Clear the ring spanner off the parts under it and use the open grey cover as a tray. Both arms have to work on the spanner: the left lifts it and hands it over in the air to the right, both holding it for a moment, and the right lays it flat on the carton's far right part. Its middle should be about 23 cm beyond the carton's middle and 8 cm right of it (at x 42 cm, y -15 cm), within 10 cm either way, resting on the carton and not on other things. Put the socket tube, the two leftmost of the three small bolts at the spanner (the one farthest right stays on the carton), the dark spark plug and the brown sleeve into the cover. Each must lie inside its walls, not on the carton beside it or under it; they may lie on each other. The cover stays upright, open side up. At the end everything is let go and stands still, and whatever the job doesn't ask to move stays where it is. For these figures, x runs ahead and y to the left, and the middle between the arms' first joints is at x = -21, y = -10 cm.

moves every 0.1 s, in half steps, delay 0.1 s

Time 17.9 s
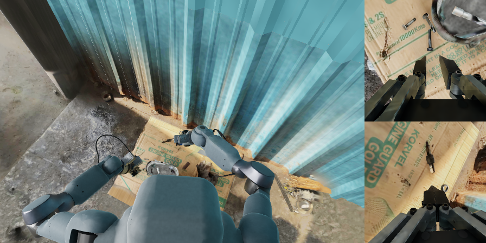C562 R503845402466588533485460591000e580743312 L445855358529593523562499422021e382737277

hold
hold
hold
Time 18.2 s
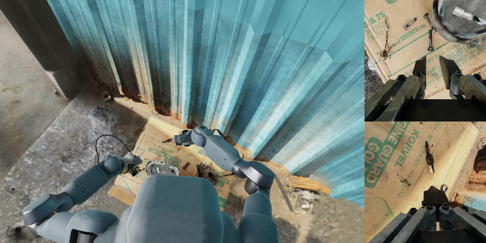C562 R503845402466588533485460591000e580743313 L445855359529593523562499422021e381737277

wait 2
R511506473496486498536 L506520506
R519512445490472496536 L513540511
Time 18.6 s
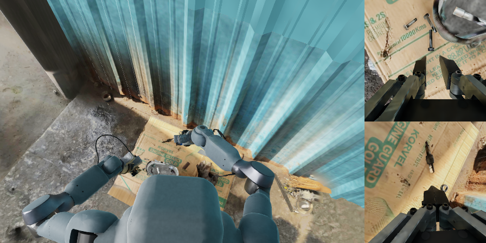C562 R502845401466588532483461590003e581742313 L445856359530593523563499422021e382737277

R536520422484460491530 L517546513
R540520412481452489512 L514544507
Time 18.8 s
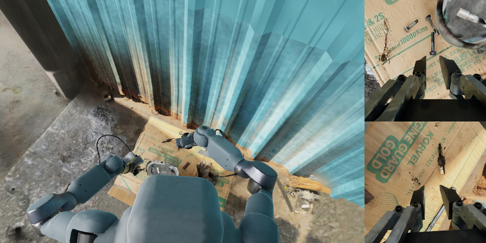C562 R505846394464590524472465590029e583741313 L447860361530592523563499422021e384740278

R540520410481450489500 L508530506
R542522412483450487500 L506520500
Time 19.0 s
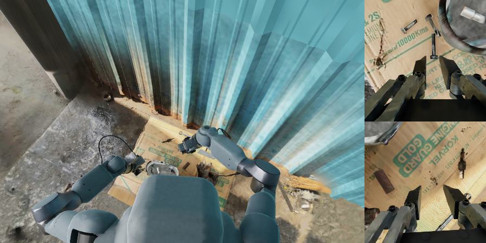C562 R508848385464593511455473585036e585739314 L448863362530593523563499422021e387742280

R537528424485454487500 L502510498500502502479
R533534436487458487500 L504504498500502502479e497494512
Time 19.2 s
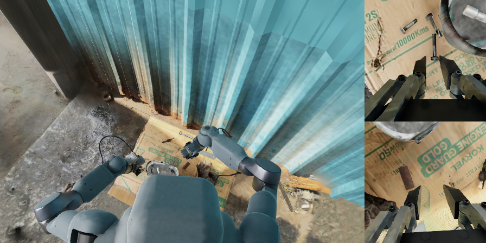C562 R511850376467594499440480577036e586737315 L448865362530593523563499422017e388743280

R522534461491468488500 L504502498500502500487e495490512
R511530481494478490500 L504502498500502500488
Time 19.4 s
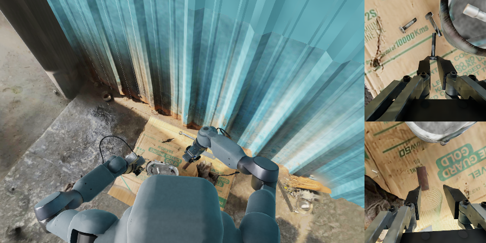C562 R514854370471595491429485569036e584737316 L448865362530593523563499422012e388742281

R508518496496490494500 L500502496500502502488
R508508500 L500502498500502502488
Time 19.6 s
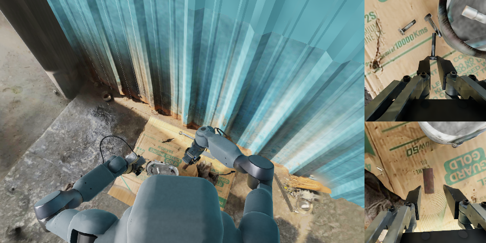C562 R514856369474596488424488564036e580737318 L448865362530593523563499422012e387742282

R508502500 L496478500
R504500500 L490454504
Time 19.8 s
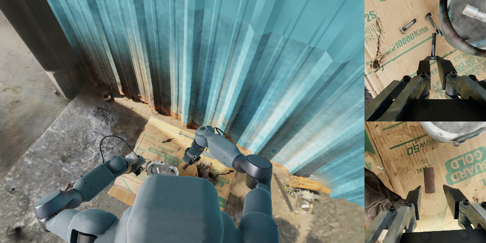C562 R515857369475596487424489564036e579737318 L448864362529593523562500422012e387741282

L487428513
L489414521
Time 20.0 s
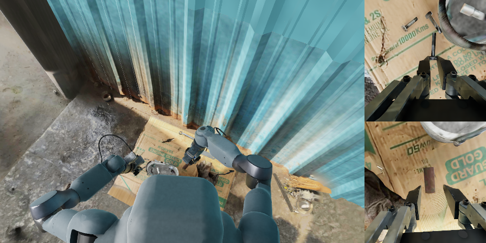C562 R515857369475596487424489564036e579737318 L446860361529593522562499422012e384738281

L493422520
L497438516
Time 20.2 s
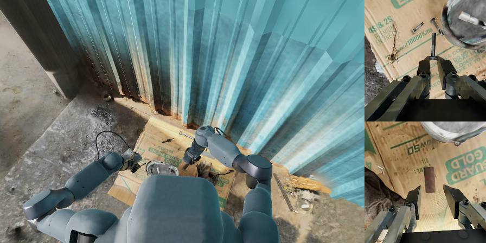C562 R515857369475596487424489564036e579737318 L444852363529593522562500422012e381735281

L502466508
L502484508e492486506
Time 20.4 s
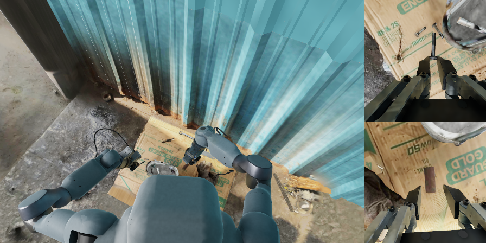C562 R515857369475596487424489564036e579737318 L444847364529593523562500422012e379732281

L502494504e496490508
hold
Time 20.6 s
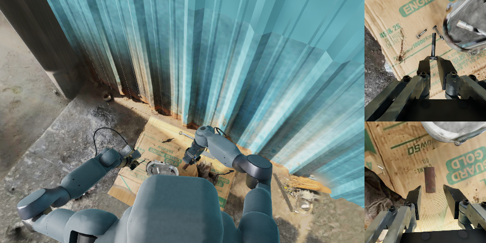C562 R515857369475596487424489564036e579737318 L444846364529593523562500422012e379731281

hold
hold
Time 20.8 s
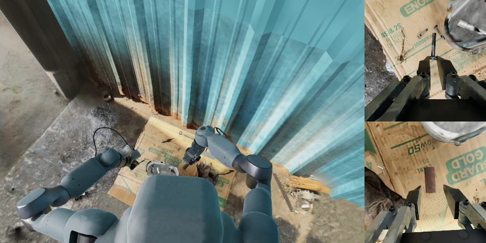C562 R515857369475596487424489564036e579737318 L444846364529593523562500422012e379731281

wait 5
R496520496 L522488497498506502490
R492540492 L546476492496512504490
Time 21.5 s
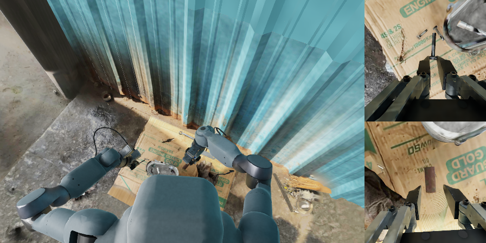C562 R515857369475596487424489564036e579737318 L444846364529593522562500421012e379731282

R487550487 L588478488496520506490
R489548484 L611490481494522508490
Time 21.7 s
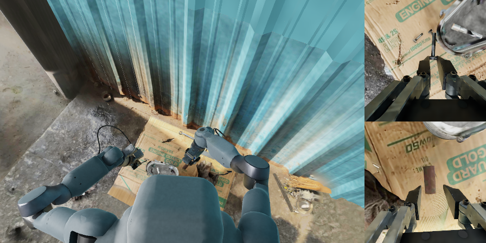C562 R514861369475596487424489564036e576739318 L449844364528594520558500419012e380731285

R494532492 L621510476492524508490
R496520492 L603524483495528514490
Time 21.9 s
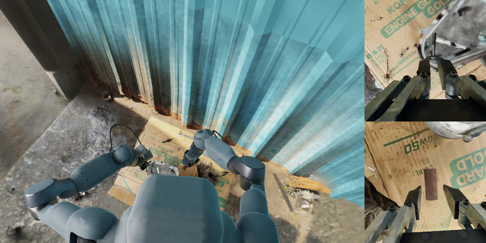C562 R514865368475596487424489564036e573740318 L462843361528595516552499415012e383730294

R496510496500500500464 L571558487495528514490
R496506494500500500464 L542584492497528514490
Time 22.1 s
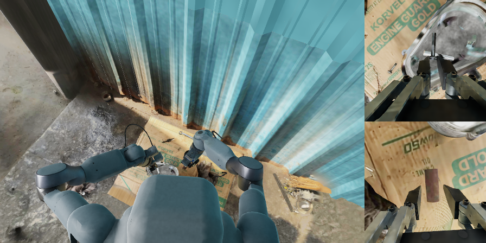C562 R514866368476596487424489564031e572741317 L473846359525596511544499410012e389728307

R494504494500500502474 L506586496497518512490
R494502494500500502480 L496568498496512508490e546510536
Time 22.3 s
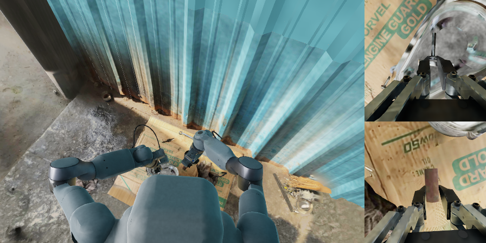C562 R514866368476596487424489564021e572741317 L477854358522597508535500406012e396730313

R496502494500500500480 L488542505498504504490e527496527
R496502494500500500480 L490524504
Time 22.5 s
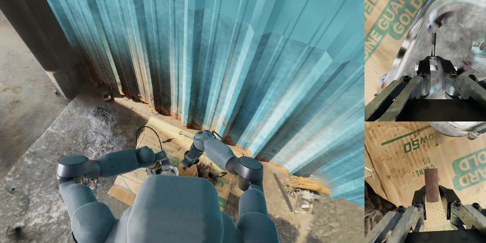C562 R514866368476596488424489564021e572741317 L477860358521598506532499405012e400731315

R496476494 L494510504500500502514
R496450496 L500504502500500502510
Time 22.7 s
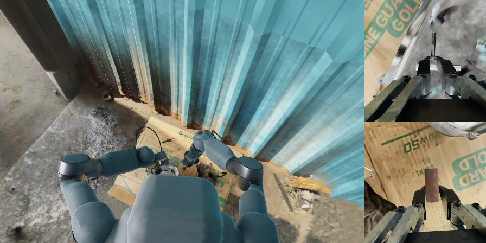C562 R514866367476596487424489564021e573741317 L476862359520598506532499405013e401730317

R496420502 L502502500500500500508
R490402510 Le507482520
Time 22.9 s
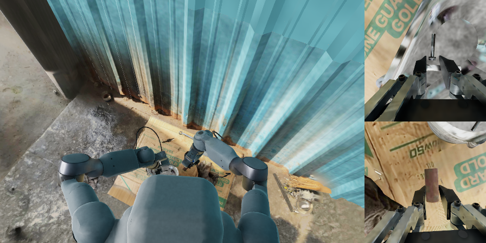C562 R514861366476596487424490564021e577739317 L476862359520598506532499405021e401730317

R490414508 L498464500502510498500e487456525
R490432508 L494426504504520498500
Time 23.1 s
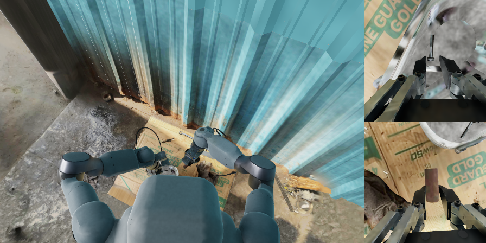C562 R514853366476596487424490564021e583736317 L476861358521598506531499405021e401728318

R494462506 L473404521502532490500
R496482506 L450406536501544486500
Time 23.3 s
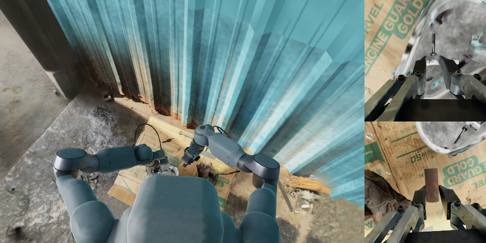C562 R513847367476596487424489564021e585734318 L475853359523597505522500402021e397721320

R500494504 L405452566503540488506
R502496504 L387496575502534490506
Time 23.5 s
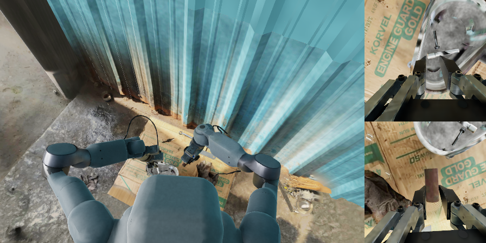C562 R513846367475596487424489564021e586734318 L469845364529596501505500400022e393714321

R502496506 L375534574498530492500
R500496506 L381544578500528492500
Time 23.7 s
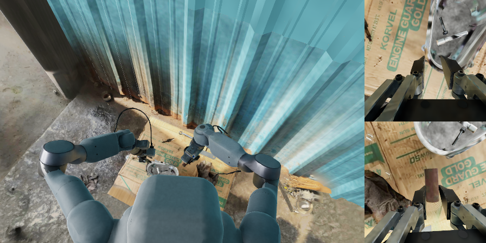C562 R513846367475596487424489564021e586734318 L459845370534594497492500400026e393711322

R500496504 L422552554500520496500
R500496504 L449558526500514500500
